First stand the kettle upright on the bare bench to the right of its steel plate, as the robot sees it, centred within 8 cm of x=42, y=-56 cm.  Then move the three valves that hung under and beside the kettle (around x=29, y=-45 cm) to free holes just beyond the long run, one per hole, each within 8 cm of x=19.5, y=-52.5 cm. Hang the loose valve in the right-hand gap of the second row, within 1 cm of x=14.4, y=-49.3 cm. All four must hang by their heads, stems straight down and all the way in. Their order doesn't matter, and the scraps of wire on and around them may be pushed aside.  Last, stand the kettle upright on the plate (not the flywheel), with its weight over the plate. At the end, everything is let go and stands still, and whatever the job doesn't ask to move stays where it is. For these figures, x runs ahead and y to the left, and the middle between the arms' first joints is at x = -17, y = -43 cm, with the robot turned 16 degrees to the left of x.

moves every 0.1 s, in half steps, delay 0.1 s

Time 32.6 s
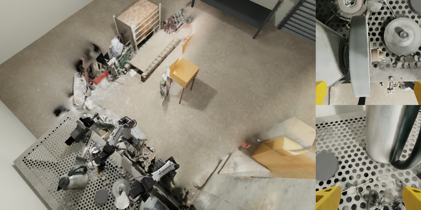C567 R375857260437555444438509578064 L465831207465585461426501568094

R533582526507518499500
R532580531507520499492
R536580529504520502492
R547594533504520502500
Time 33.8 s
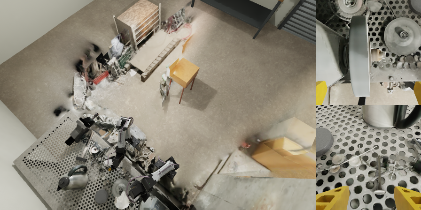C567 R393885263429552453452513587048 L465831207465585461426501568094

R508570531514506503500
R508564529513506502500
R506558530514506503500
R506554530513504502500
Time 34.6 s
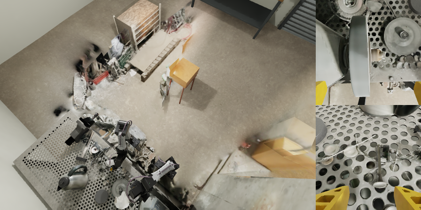C567 R394894263428552454453513587048 L465831207465585461426501568094

R503538530511504503500
R503532530511504503500
R503532530513504502500
R503532530514504503500
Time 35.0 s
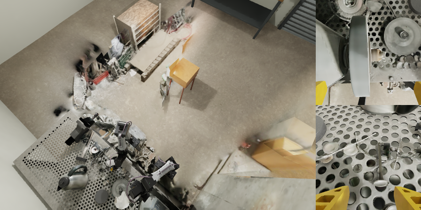C567 R394895263428552454453513587048 L465831207465585461426501568094

R503532530514504503500
R502526526511502503500
R500514514506502503500
R500504506
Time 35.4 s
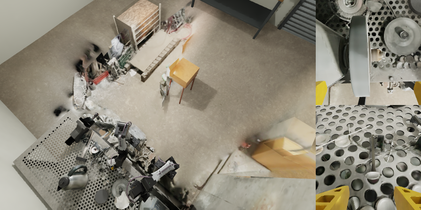C567 R395899267427554458454508589048 L465831207465585461426501568094

hold
hold
hold
hold
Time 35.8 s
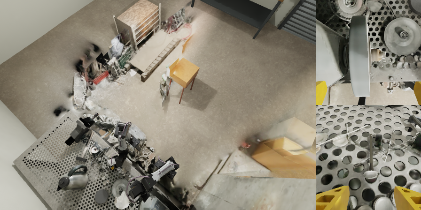C567 R394899267426553458455507589048 L465831207465585461426501568094

hold
R483520491500502500500
R465538486500504500500
R458554487507502499500
R458554487509500497500
R475536488509496497500
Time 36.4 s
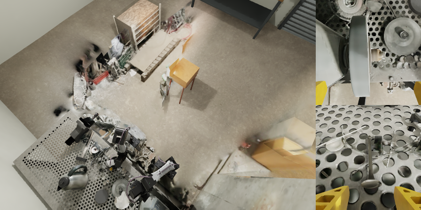C567 R390905265424551460458509590048 L465831207465585461426501568094

R488516487506494497500
R493498481500494497500
R493494481
R493494481
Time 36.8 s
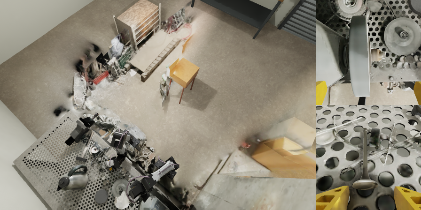C567 R388909266425553461457505590048 L465831207465585461426501568094

R493494481
R495496483
R496498490
R499500496500498500492
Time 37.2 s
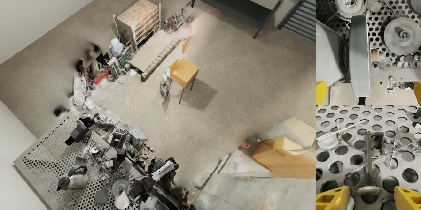C567 R388908264426553460456507590048 L465831207465585461426501568094

R499500499500500500492
R500500500500500500484
R497500500500502500484
R499500501500502500484
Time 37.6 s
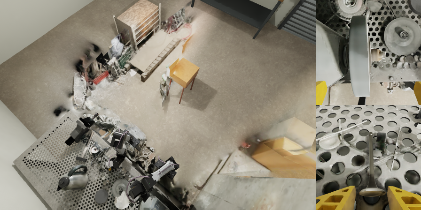C567 R387908263426554459456507589030 L465831207465585461426501568094

R500500500500500500484
R499500501500500500484
R499500501500500500492
R500500500500500500492
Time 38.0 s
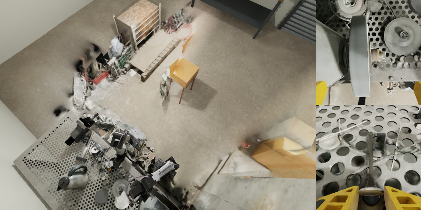C567 R387908263426554459456507589026 L465831207465585461426501568094

R503476500500500500492
R507454499
R507448499500498497490
R503450492495498494490
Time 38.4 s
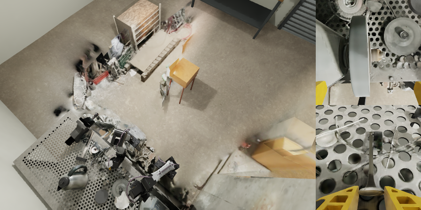C567 R388906265427557462456502590026 L465831207465585461426501568094

R506450486499496484490
R513450485504492475490
R515440481502492468490
R518434472500492465490
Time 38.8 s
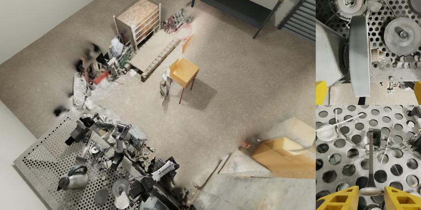C567 R390901267435568468453497588026 L465831207465585461426501568094

R522438471501490463490
R523442472503490462490
R525448477505488462490
R526452475505488462490
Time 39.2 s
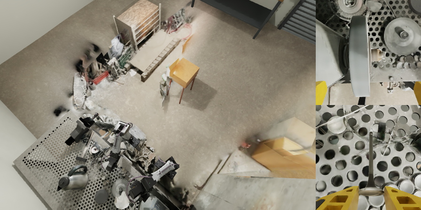C567 R393892267452584474450498586026 L465831207465585461426501568094

R526462478511484465490
R526472481515480466490
R526476484518476467490
R525476482518476467490
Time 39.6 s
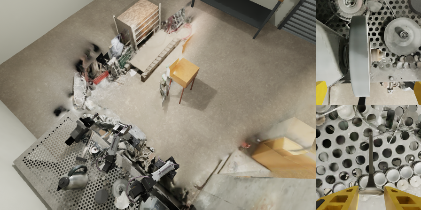C567 R396885266471594483444498583026 L465831207465585461426501568094

R525478482519476468490
R523480484518474469490
R522484485518474469490
R520488486519476468490
